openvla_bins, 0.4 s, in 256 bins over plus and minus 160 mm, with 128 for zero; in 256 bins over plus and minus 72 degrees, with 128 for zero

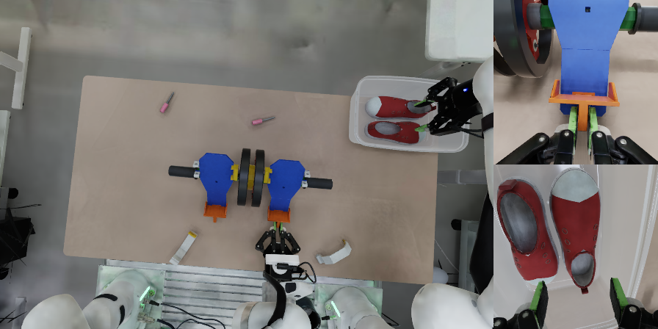R 484 -131 694, -23 18 96, -10 97 -21, 67. L 95 182 764, 8 -83 55, 100 9 -1, 9. Camera 819, 0 -5 -100

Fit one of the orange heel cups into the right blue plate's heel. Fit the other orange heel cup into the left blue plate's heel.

128 128 128 128 128 128 201 128 128 129 128 128 128 1
